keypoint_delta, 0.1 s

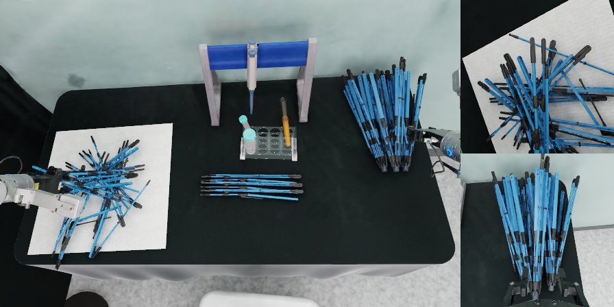R 397 694 366, 4 77 64, 100 2 -9, 40. L -492 731 275, 11 92 38, -27 40 -88, 20. Camera 876, -8 90 42, 100 9 0

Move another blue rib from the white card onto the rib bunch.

R500500500505500500496500500 L534466500508490521497506486
